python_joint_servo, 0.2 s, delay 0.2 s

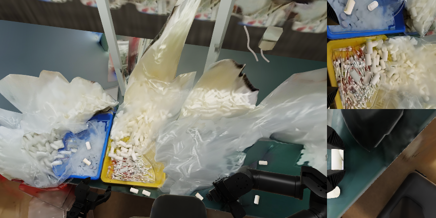R joints 78 -113 -53 -137 56 -40 50, 239 -205 19, 11 8 -99, -56 83 0, 33. L joints 58 10 45 -159 26 44 -30, 270 328 116, 79 -23 -56, -29 -96 -2, 94. Camera 22 35 1252, 49 1 -87, 2 -100 0
right.servo_j([1.363, -1.976, -0.927, -2.397, 0.981, -0.706, 0.880])
right.gripper.move(0.033)
left.servo_j([1.009, 0.181, 0.792, -2.781, 0.457, 0.766, -0.528])
left.gripper.move(0.094)

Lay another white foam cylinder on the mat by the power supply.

right.servo_j([1.315, -1.946, -0.941, -2.425, 0.923, -0.742, 0.906])
right.gripper.move(0.032)
